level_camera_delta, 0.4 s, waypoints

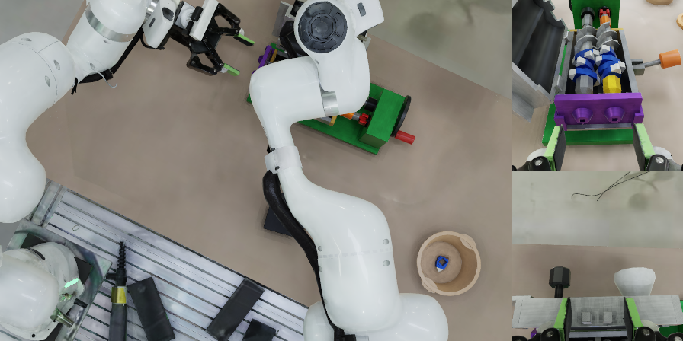R 145 1131 418, 17 91 39, 92 0 -39, 49. L -25 1228 373, 83 43 -37, -40 -1 -92, 64. Camera 1325, 0 99 11, 100 0 0

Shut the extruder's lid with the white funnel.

R499506503500501500459 L500500500501499499501
